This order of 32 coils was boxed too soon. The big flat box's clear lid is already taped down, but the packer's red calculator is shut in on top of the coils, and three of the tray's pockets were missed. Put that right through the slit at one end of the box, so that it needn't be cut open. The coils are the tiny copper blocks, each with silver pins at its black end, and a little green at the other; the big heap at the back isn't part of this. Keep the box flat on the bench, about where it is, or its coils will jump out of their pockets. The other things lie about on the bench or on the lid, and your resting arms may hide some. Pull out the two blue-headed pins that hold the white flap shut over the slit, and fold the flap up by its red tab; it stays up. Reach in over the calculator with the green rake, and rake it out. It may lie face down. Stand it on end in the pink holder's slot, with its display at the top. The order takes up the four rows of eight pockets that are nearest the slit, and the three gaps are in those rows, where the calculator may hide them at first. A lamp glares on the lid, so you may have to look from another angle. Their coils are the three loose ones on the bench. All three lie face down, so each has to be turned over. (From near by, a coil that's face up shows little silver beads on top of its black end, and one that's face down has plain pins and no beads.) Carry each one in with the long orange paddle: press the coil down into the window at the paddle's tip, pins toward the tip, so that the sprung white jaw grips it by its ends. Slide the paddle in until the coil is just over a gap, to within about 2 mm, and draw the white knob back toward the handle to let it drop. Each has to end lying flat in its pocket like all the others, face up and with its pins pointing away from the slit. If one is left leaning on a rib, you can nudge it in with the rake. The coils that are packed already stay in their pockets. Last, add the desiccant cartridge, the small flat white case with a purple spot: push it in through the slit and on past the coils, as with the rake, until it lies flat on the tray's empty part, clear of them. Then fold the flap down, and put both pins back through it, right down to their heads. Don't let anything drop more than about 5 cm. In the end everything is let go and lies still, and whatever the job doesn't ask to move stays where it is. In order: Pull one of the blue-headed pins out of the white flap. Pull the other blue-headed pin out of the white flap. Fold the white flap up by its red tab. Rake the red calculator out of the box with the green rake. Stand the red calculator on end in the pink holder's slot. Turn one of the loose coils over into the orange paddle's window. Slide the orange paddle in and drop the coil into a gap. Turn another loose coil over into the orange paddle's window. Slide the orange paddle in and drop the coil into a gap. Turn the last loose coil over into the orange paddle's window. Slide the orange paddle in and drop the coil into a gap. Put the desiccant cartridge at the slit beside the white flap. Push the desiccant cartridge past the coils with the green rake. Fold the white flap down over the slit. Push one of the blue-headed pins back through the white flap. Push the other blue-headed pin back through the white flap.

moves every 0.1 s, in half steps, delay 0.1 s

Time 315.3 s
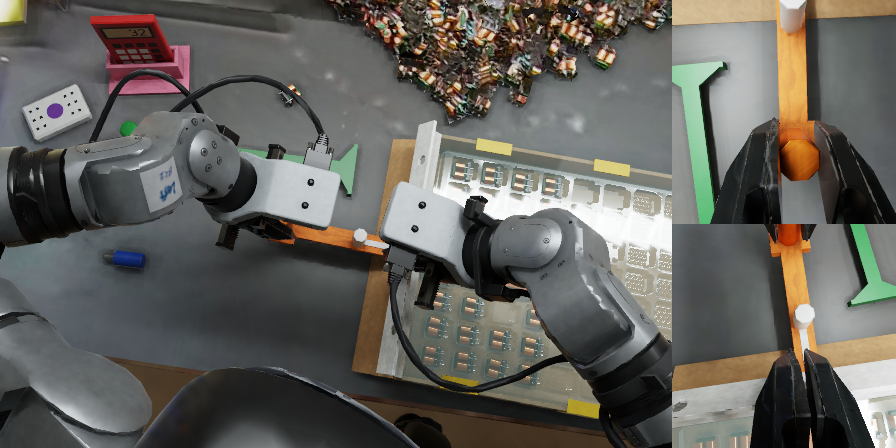C577 R509657283437576518530502595004e559615235 L488662289543590490478500403018e429611277

R489508501
R495504498
R497502497
R497502497
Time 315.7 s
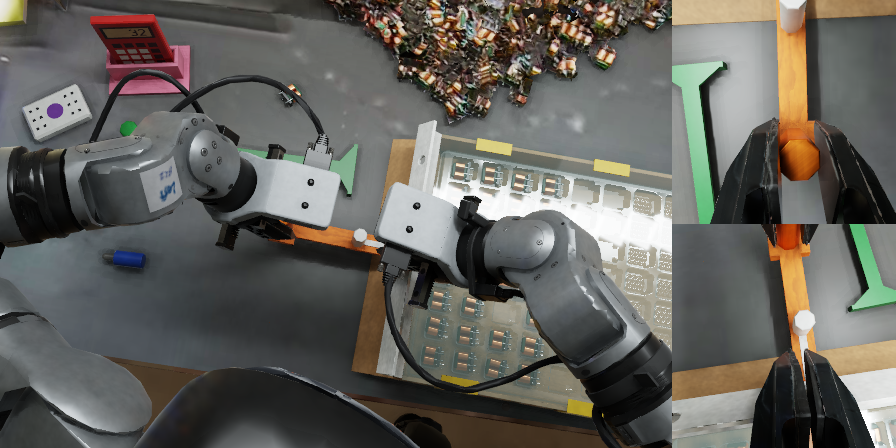C577 R508658283437575518530502595004e559616235 L488662289543590490478500403018e429611277

R497502497
R497500497
R497500497
R497500497
R497500497
R497500497
R497500497
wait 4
L500500496
L501500493
L499500489
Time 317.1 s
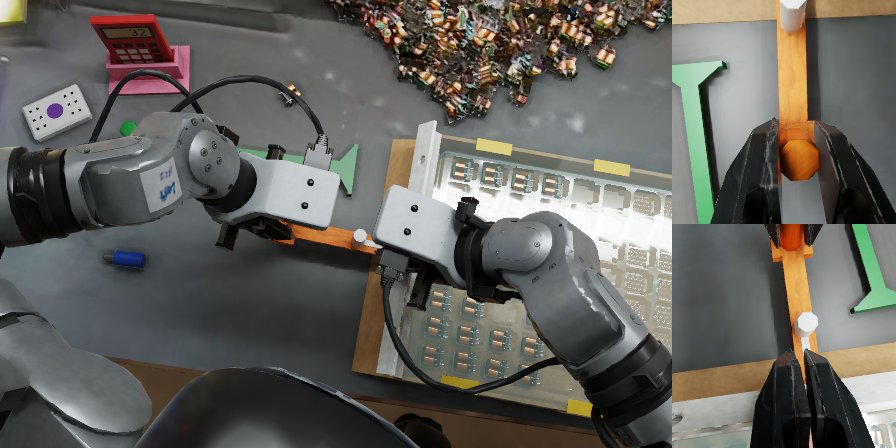C577 R508658283436575518529501596004e559616235 L488662289543590490478500403018e429611277

L501500488
L500500487
L502500486
L500500487
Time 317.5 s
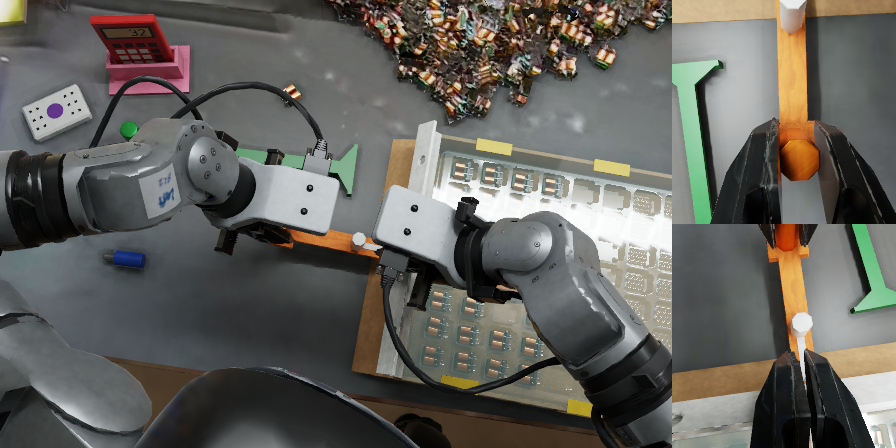C577 R508658283436575518529501596004e559616235 L488662288543590491478501402018e429611277

L500500491
L501500493
L502500495
L502500495
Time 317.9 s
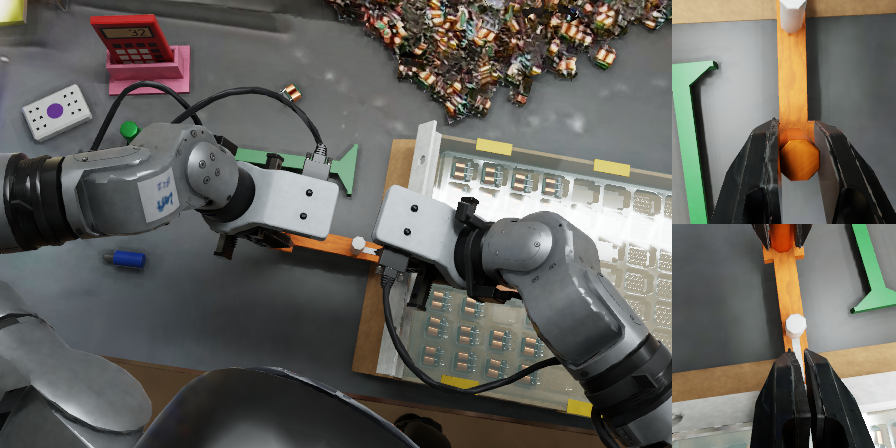C577 R508658283436575518529501596004e559616235 L488662287543590491478501402018e428611276

L502500495
L502500495
L502500495
L502500495
L502500495
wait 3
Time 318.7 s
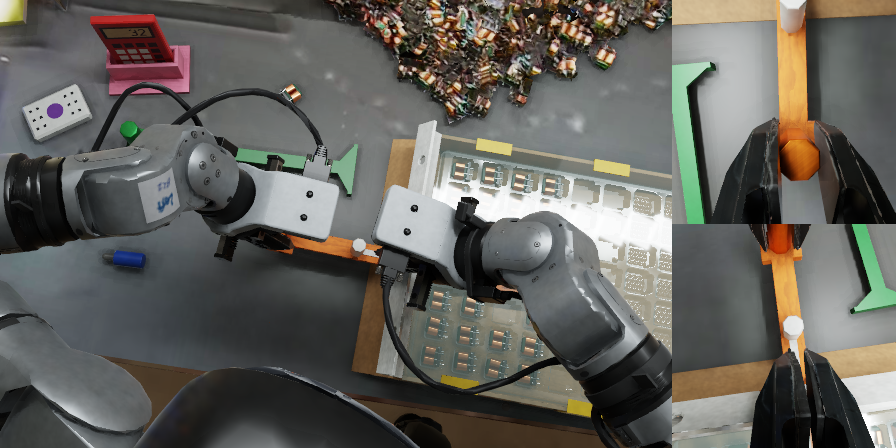C577 R508658283436575518529501596004e559616235 L488662286543590490478500403018e428611276

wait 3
R496508500
R493514499
R494516501
R497512503
R495508502
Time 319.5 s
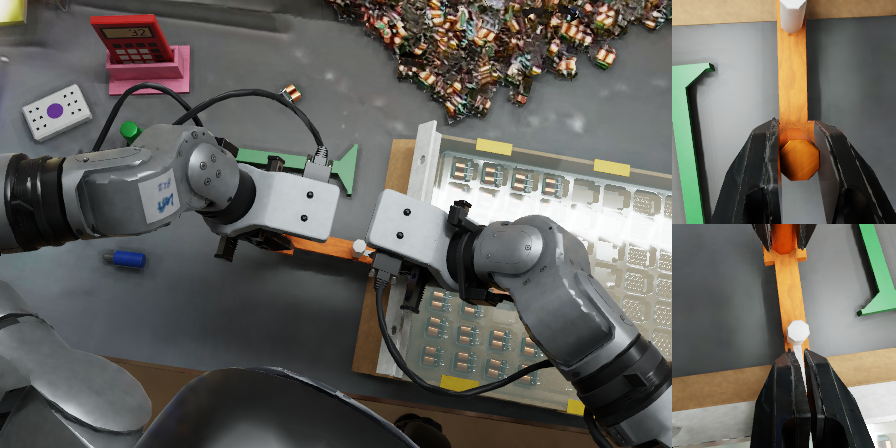C577 R506660282436575518529502596004e558617235 L488662286543590490478500403018e428611276

R493504503
R491502504
R490502502
R495500502
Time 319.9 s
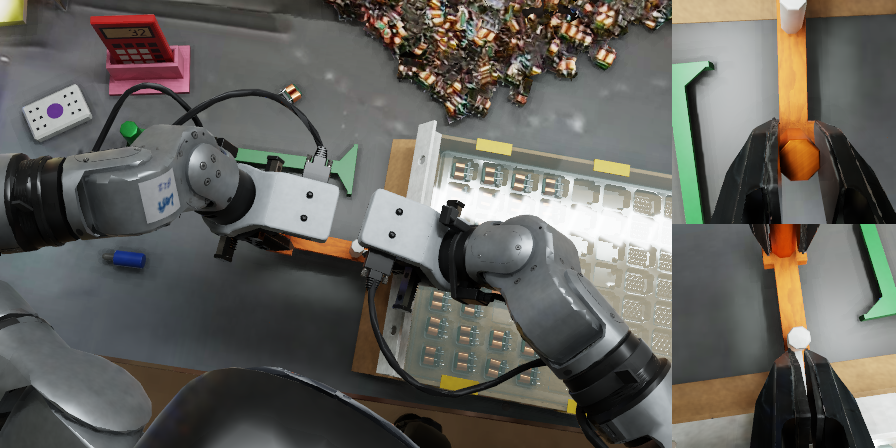C577 R505661283436575518529502596004e557618236 L488663286543590490478500402018e429611276

R496498502
R496498502
R496498502
R496496502
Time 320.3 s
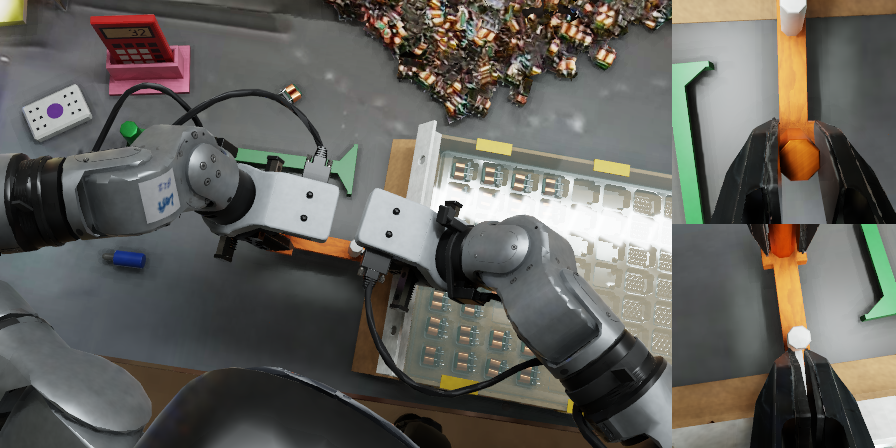C577 R505661283437575518530502595004e557618236 L488663286543590490478500403018e429611276

R498496501
R498496501
R498496501
R499496503
R499496503
R499496503
R499496503
R499496503
R507492501
R514488498
R515476500501500502540
R512466501501500502540
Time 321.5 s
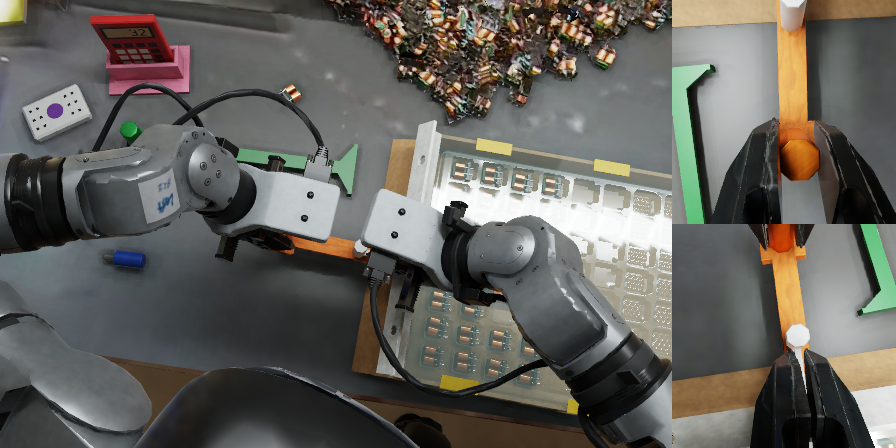C577 R506661283437576519530501595011e558617235 L488662286543590490477501403018e429611276

R509462500501500502540
R510462498500500500540
R508470499498500501530
R515478500497502499514 L496498502
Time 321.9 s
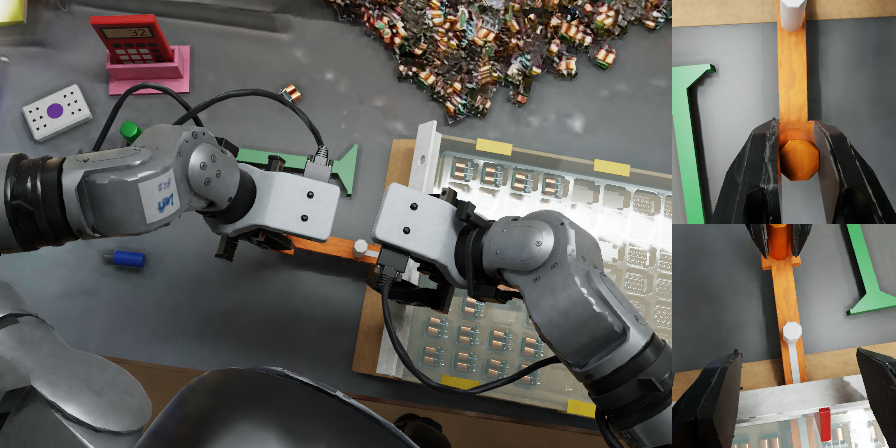C577 R508655283437576519529500596071e559615235 L488662286543590491478501403018e428611276

R523482498 L492496501
R532482498498502496500 L490496502
R532482498498502496500 L489496501
R530480499500500496500 L490496498
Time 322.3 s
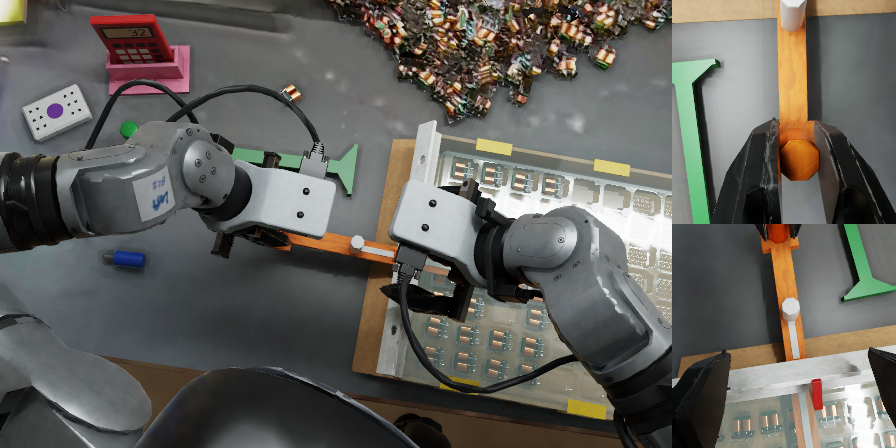C577 R512653282439577518530501595079e561612234 L487662287543590491478501403018e428610276

R522484499 L491498500
R522484499501500497500 L487500500
R526484499498502496500 L480502500
R533480500499502494500 L475502503
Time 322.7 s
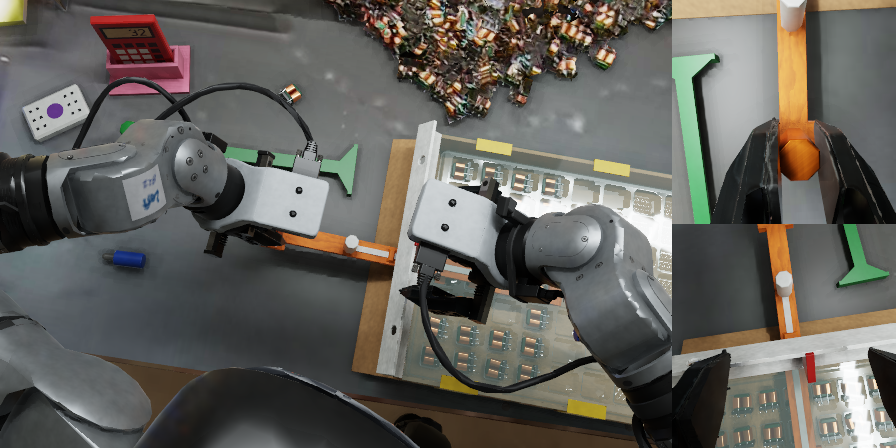C577 R516652282441579517530501595079e563610233 L486661287543590491478501403018e426608275

R533480500 L476502504
R535482499498502496500 L476500506
R525486502 L483500506
R528486503500504496500 L483500506
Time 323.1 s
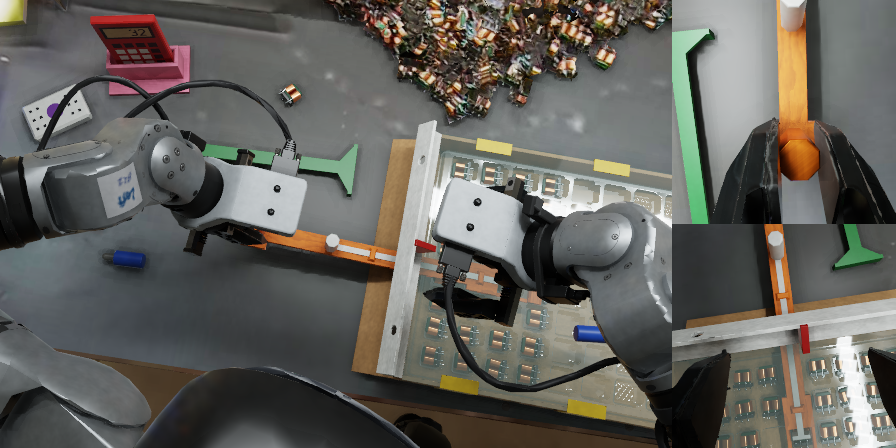C577 R521649281443581516530502595079e564607231 L481661288543590491477501403018e424605272

R532484503499504494500 L478502505
R538482502501504493500 L474502505
R538482502499504494500 L476500504
R540484501499504494500 L476500506501498497490
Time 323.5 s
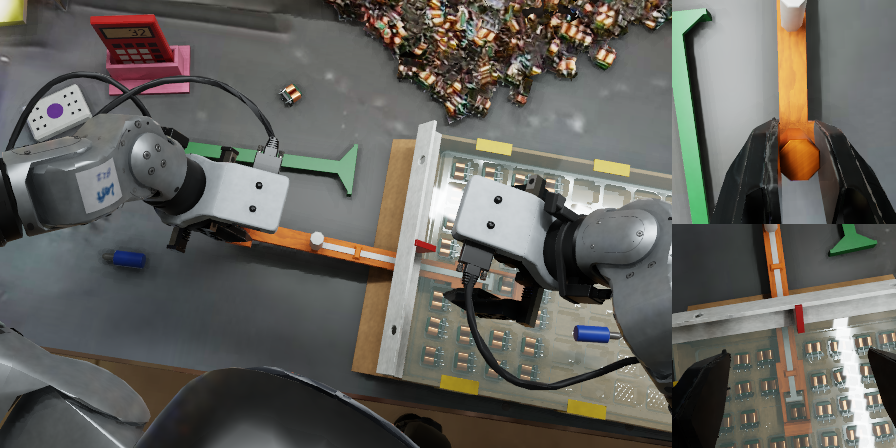C577 R526647280446583515531502595079e565604230 L477662288543590490477500403018e422601271

R530486504 L483500506
R530486504502502495500 L483500506
R534486502501502493500 L481500506
R540484501501504493500 L475502507
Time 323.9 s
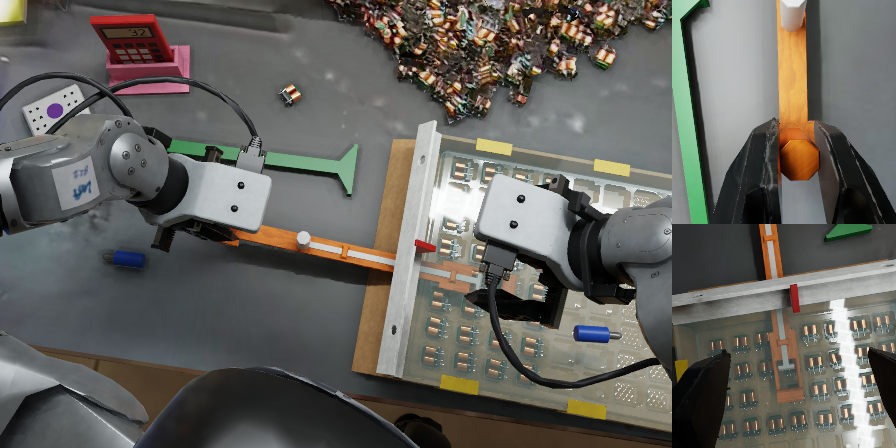C577 R530645280448584515530502595079e566602229 L474662288544589490477501403018e422596269

R540484501499504492500 L475502507
R539484500499504492500 L474502505
R531488501499504494500 L479502503
R522494501 L476504504
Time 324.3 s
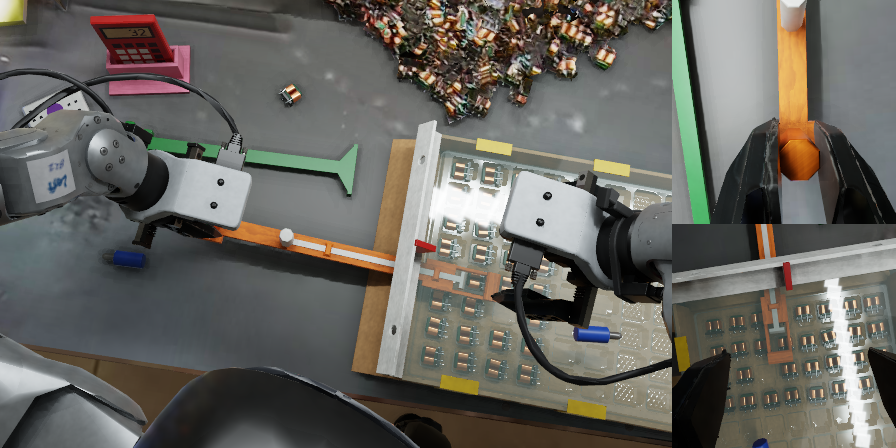C577 R535643279451586514531502595079e567600228 L470661289544589491476502403018e422591269

R512496503 L469506503
R512496503 L460506505497496499490
R511496504 L463504506
R511496504 L461504507
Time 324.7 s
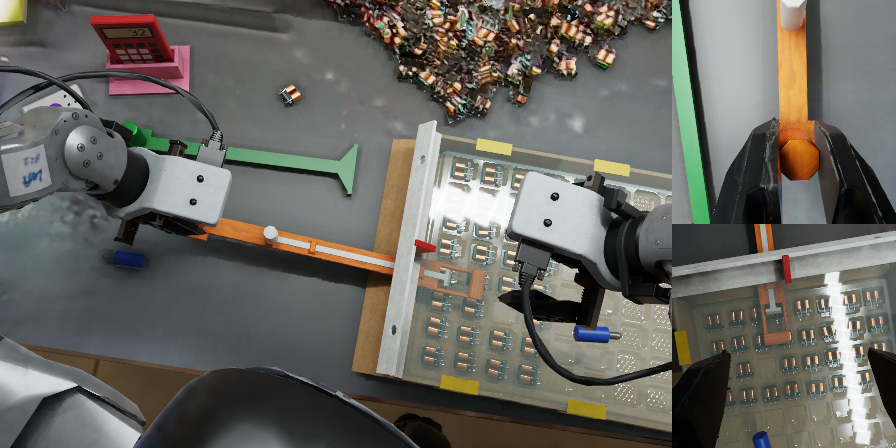C577 R536643279452586514531502595079e567600228 L466662290545589490476501403018e423587269

R511496504 L459506506
R511496504 L456506505
R511494504 L458506504
R507496501 L456506505
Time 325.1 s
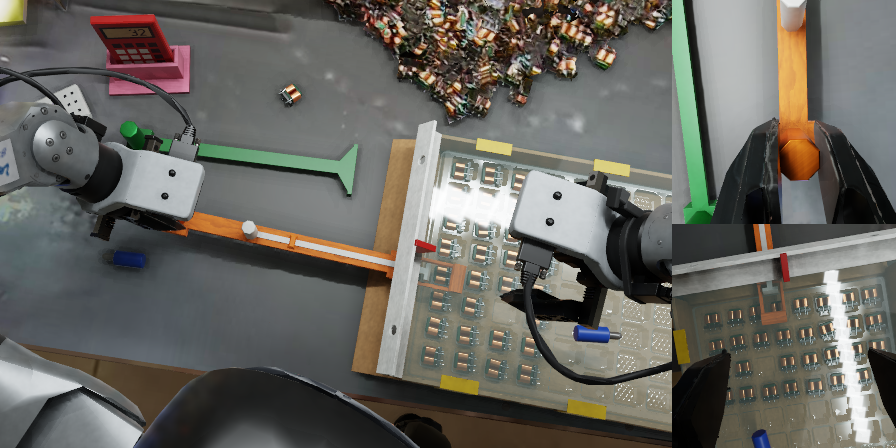C577 R537643279452587514532502595079e567600227 L461662291546588491476502403018e424586268

R507496501 L454506505
R507496501 L452506506
R505498502 L454504505
R505498502 L454504505
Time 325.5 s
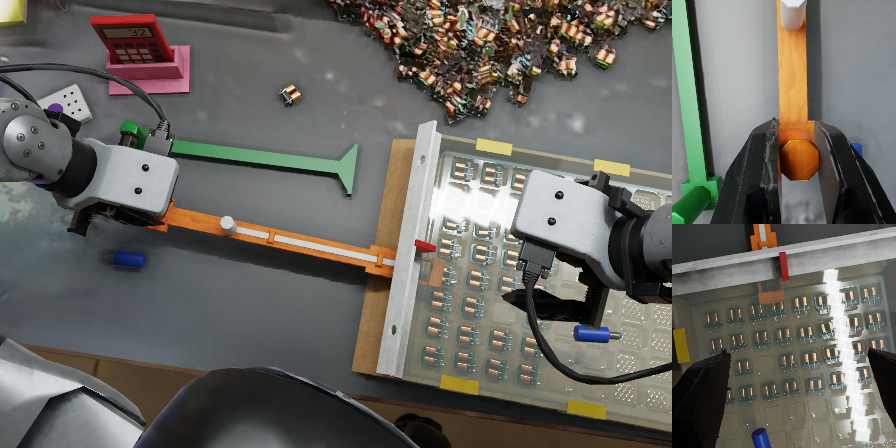C577 R537643279452587515532502595079e567600227 L456662292547588491477502403018e424585268

R505498502 L453506504
R505498502 L452506506
R506498504 L453506504496496502490
R506498504 L452504506
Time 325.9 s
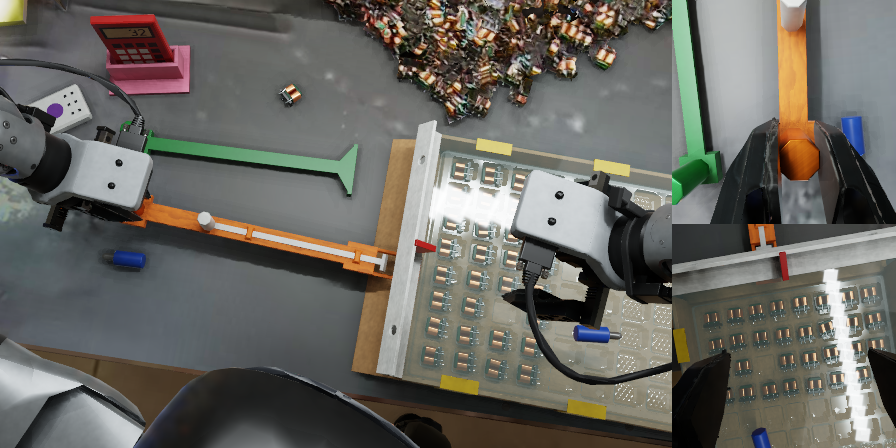C577 R537643279452587515532502595079e567599227 L450662293547588490476502403018e424587268

R505498502 L453504508
R505498502 L451504509
R505498502 L453504508
R505498502 L452504511
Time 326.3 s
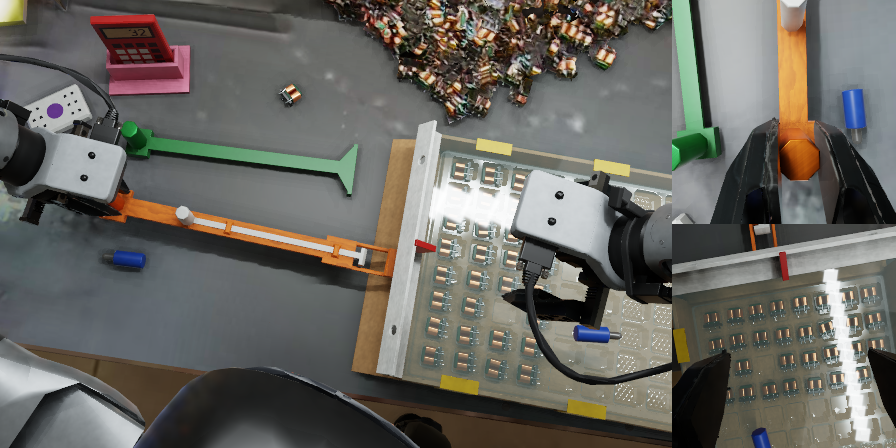C577 R537643279452587515532502595079e567599227 L445663295548587490477501403018e422590268

R505498502 L453504513499496503490
R505498502 L454502514
R505498502 L460500518
R505498502 L465498516
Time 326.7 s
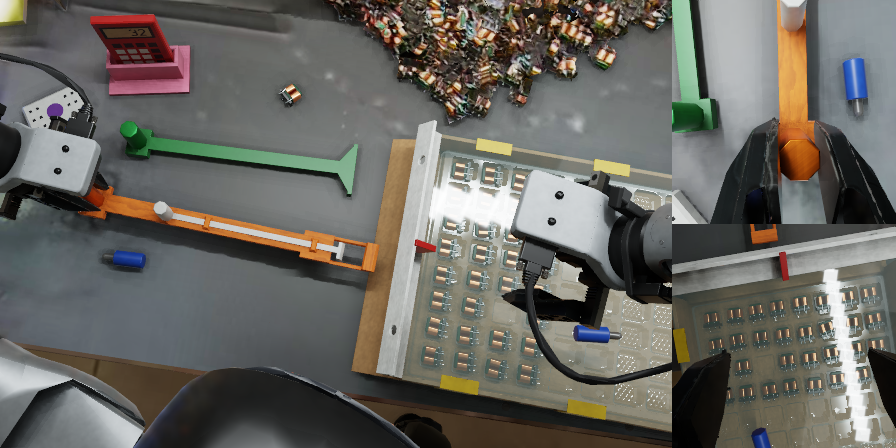C577 R537643279452587515532502595079e567599227 L439664296549587489477500403018e421594268

R505498502 L468500512501498502490
R505498502 L468502512
R505498502 L469502514
R505498502 L468500512
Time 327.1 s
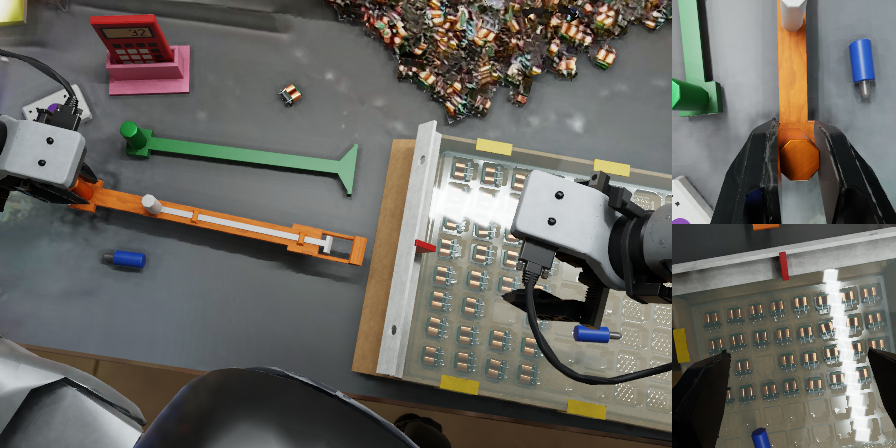C577 R537643279452587515532502595079e567599227 L437664298550586489477501403018e420599267

R505498502 L468500508500498504490
R503498503 L472502506
L476504504501496506490
L477506504501496506490
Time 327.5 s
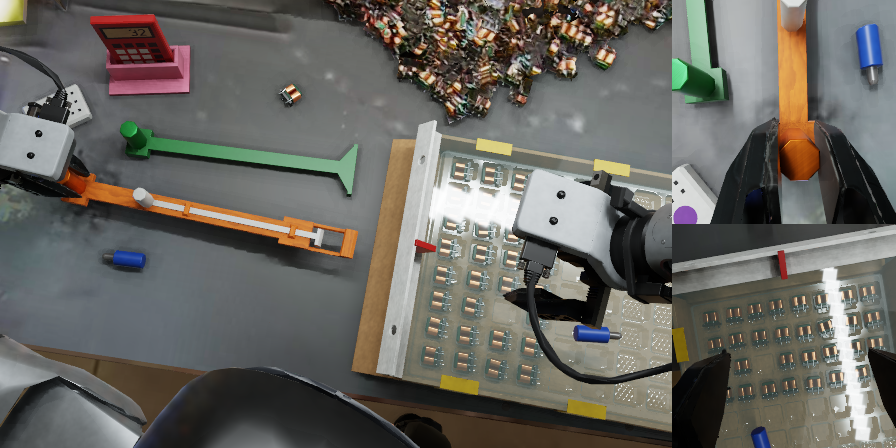C577 R537643279452587515532501595079e567599227 L434665299551585489477501403018e420603268

L480510500499498507490
L479510503499498507490
L480510500499498507490
L480508500500498504490
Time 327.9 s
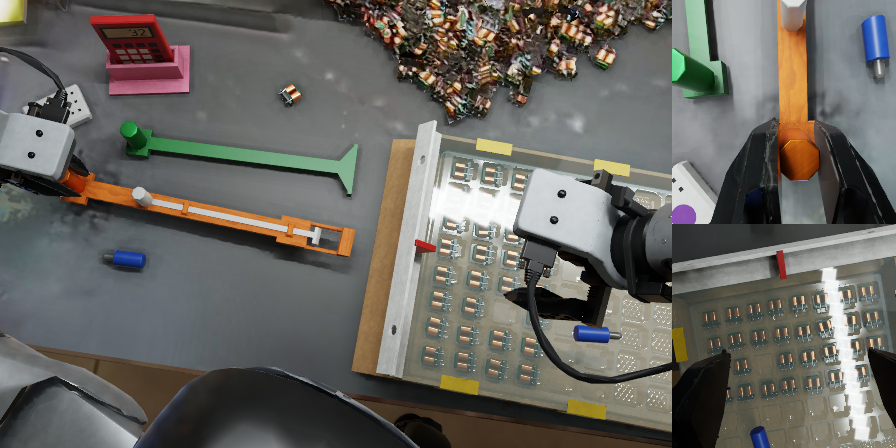C577 R537643280453587515532501595079e567599227 L434666300551586489477501403018e420605268

L482508499
L483508501501498506490
L482510499499496507490
L484510499499496507490
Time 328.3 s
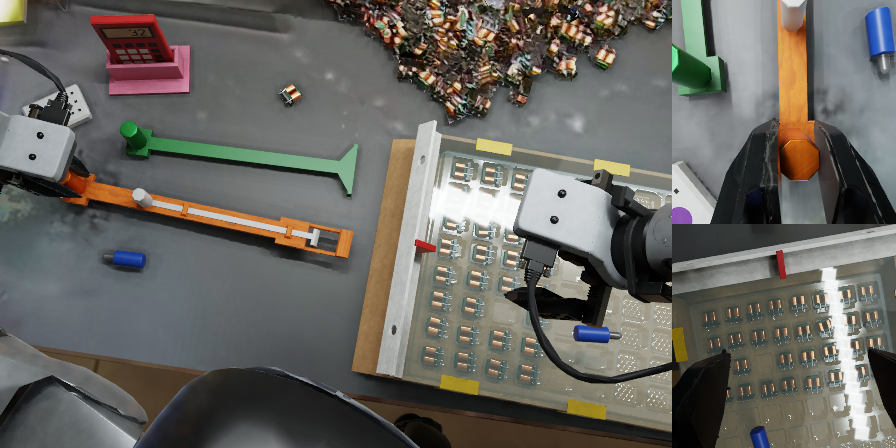C577 R537643280453587515532501595079e567599227 L433668300551585489476501403018e421607268

L484512499498496505490
L483512497498498505490
L483508497499498507490
L480504496499498507490
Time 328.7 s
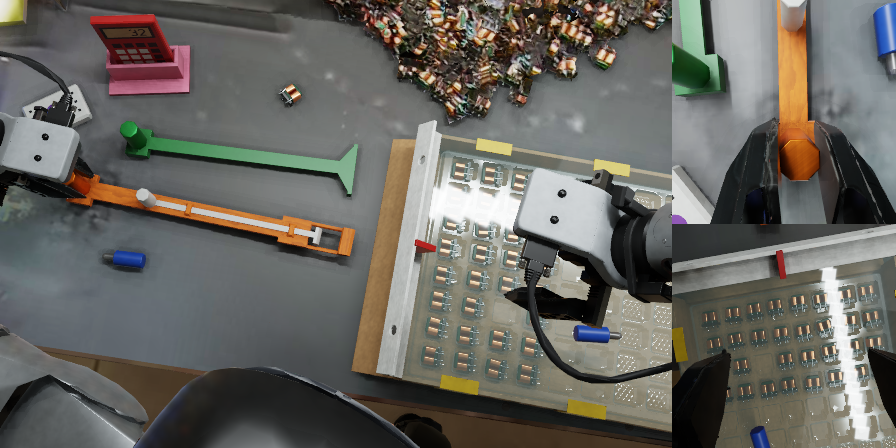C577 R537643280453587515532501595079e567599227 L434670300551585489477501403018e421609268

L482502495499498507490
L483502497498496505490
L483500497498498505490
L483500497498498505490
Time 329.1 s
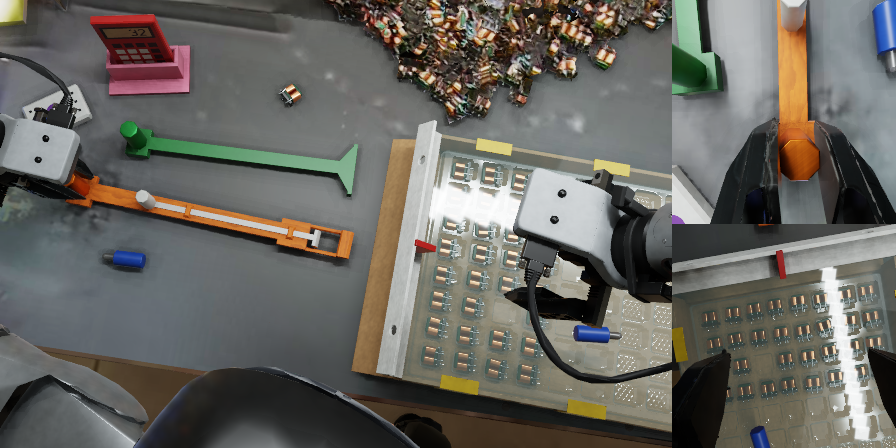C577 R537643280453587515532501595079e567599227 L434670300551586489477501403018e421609268

L483500497498498505490
L486500498
L486500498
L486500498
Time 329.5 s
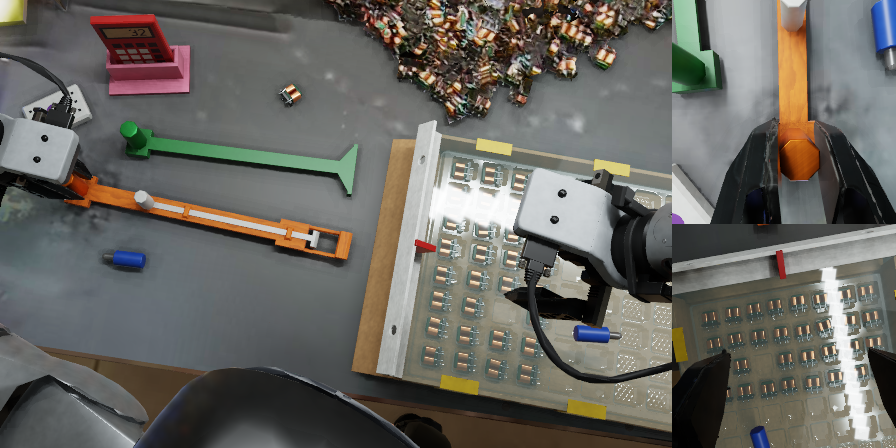C577 R537643280453587515532501595079e567599227 L433670300550586489476501403018e421609268

L486500498500496504490
L486500498500496504490
L485500496498498505490
L484500499500496504490
L484500499498496505490
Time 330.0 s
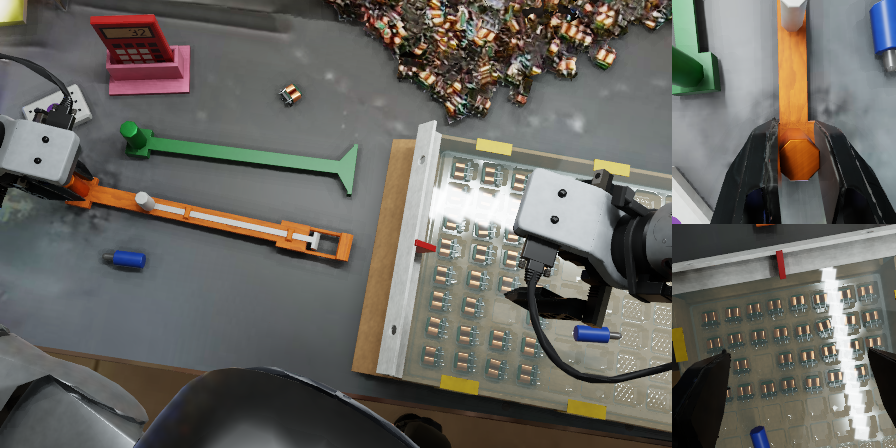C577 R537643280453587515532501595079e567599227 L433670300551585488476501403018e421609268

L484500499500496504490
L484500499500496504490
L484500499500496504490
L484500499498498505490
L484500499498496505490
L484500499500496504490
L486500498500496504490
L485500496498498505490
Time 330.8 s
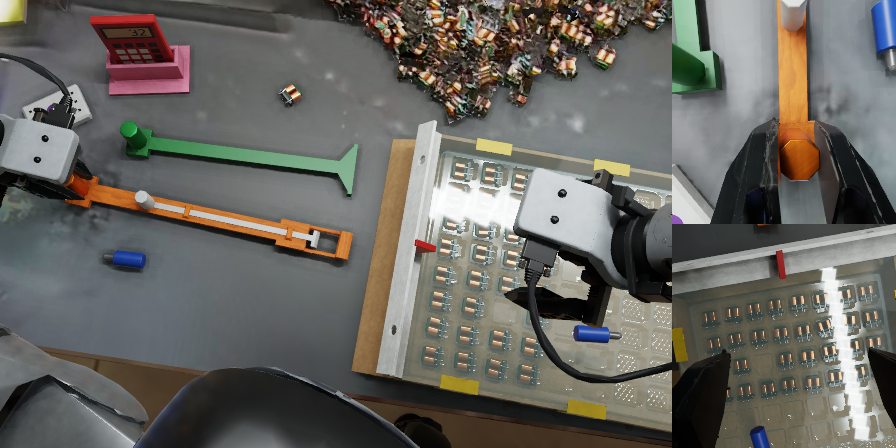C577 R537643280453587515532501595079e567599227 L433670300551585489476501403018e421610268

L485500496498498505490
L483500497499496507490
L484500499499496507490
L483500497498498505490
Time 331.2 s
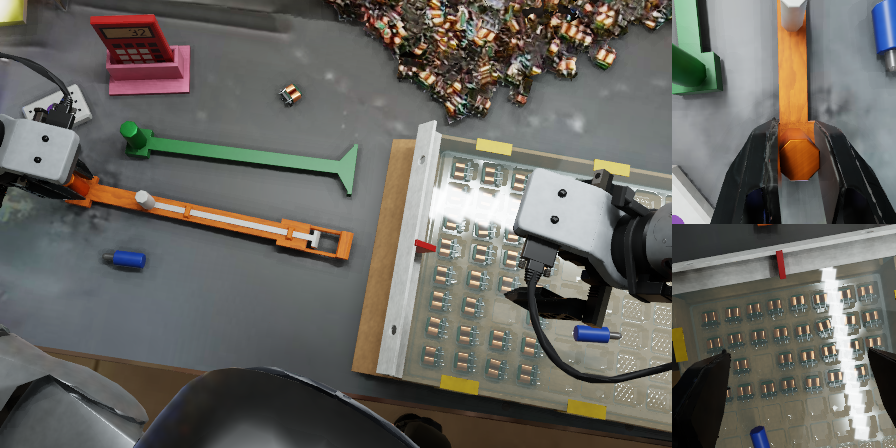C577 R537643280453587515532501595079e567599227 L434670300551586489476501403018e421609268

L482502495498498505490
L483500497498498505490
L484500499498498505490
L483500497498498505490
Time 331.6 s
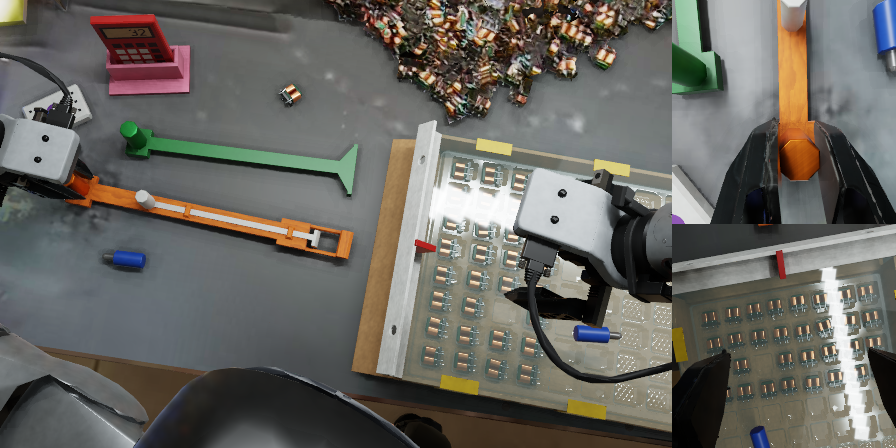C577 R537643280453587515532501595079e567599227 L434670300551585489476501403018e421609268

L484500499501496506490
L484500499501496506490
L485500496498498505490
L483502497498498505490
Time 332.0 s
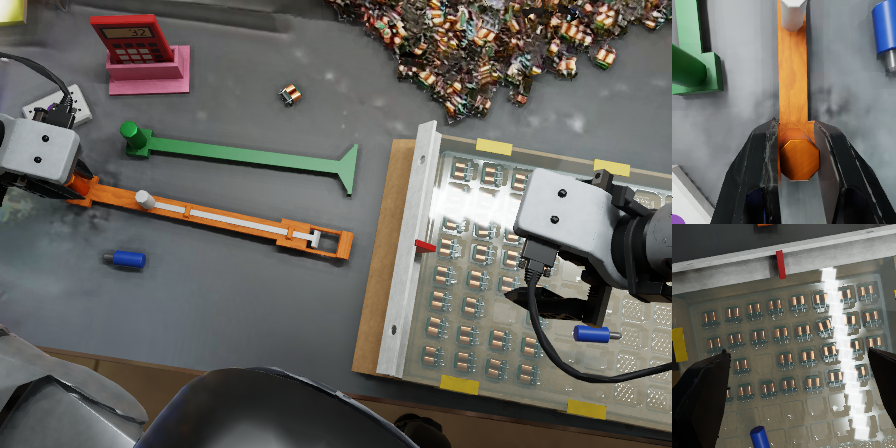C577 R537643280453587515532501595079e567599227 L434670300551586489476501403018e421609268

L483500497498498505490
L483500497500498504490
L486500498500496504490
L484500499500496504490
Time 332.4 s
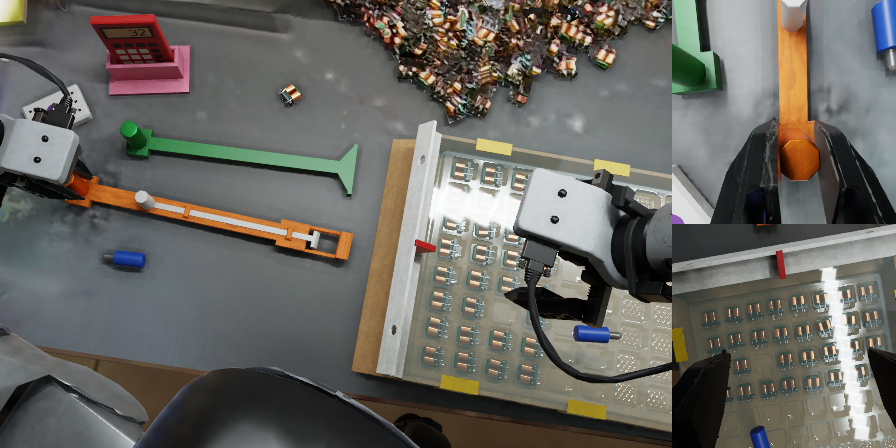C577 R537643280453587515532501595079e567599227 L433670300551586489476501403018e421610268

L485500496498496505490
L484500499498496505490
L484500499498496505490
L484500499498498505490
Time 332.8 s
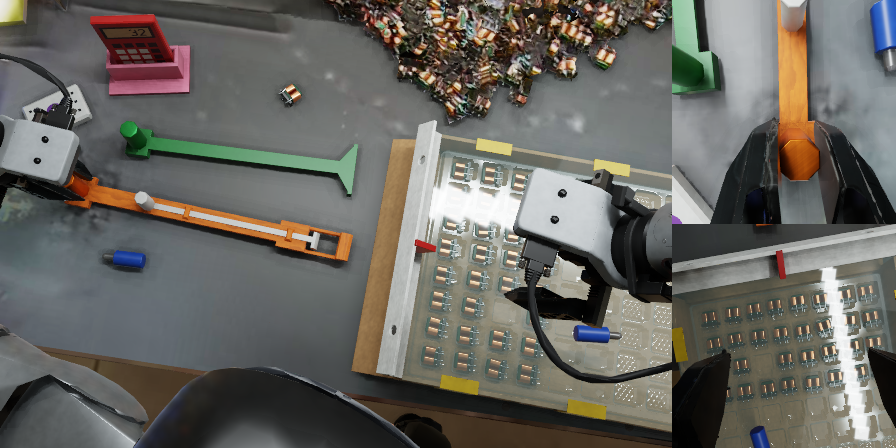C577 R537643280453587515532501595079e567599227 L433670300551586489476501403018e421609268

L484500499500498504490
L486500498500496504490
L486500498500496504490
L486500498498496505490
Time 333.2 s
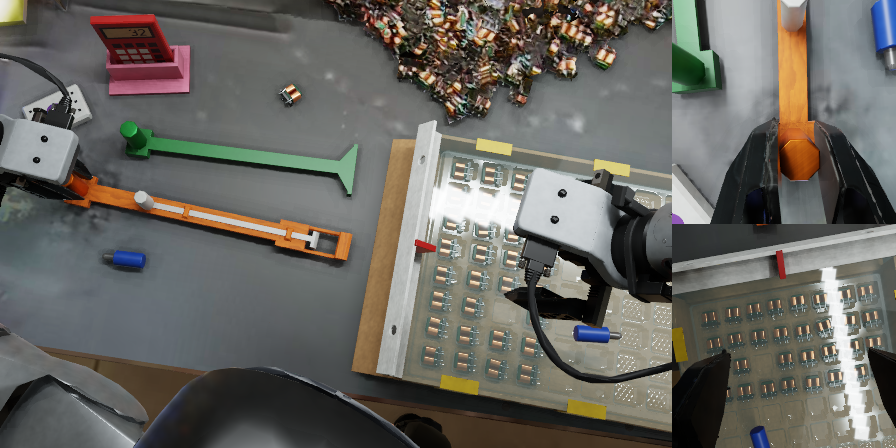C577 R537643280453587515532501595079e567599227 L433670300551586489476501403018e421610268

L484500499498496505490
L484500499498496505490
L486500498
L487500500
